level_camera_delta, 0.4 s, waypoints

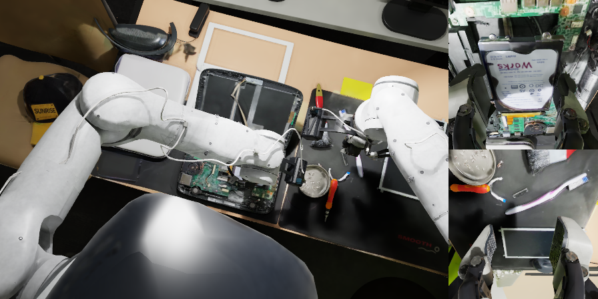R 294 872 178, 0 100 0, 25 0 97, 60. L 75 1002 114, -1 100 0, -24 -1 -97, 67. Camera 1045, 0 99 17, 100 0 0

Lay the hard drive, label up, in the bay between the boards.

R500500500500500500499 L501512502500501499488
